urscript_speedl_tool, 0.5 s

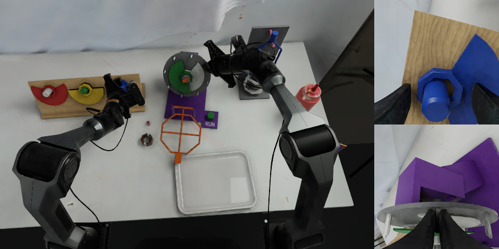R 63 686 527, -53 70 47, 52 71 -47, 5. L -238 766 493, -6 53 85, 29 82 -49, 57. Camera 871, -1 91 42, 100 1 0

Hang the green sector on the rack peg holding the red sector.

speedl(in_tool([0.000, 0.000, 0.000, 0.00, 0.00, 0.00]), a=5) # right
rq_move(255) # right
speedl(in_tool([0.050, 0.000, -0.086, -0.04, 0.14, -0.03]), a=5) # left
rq_move(107) # left
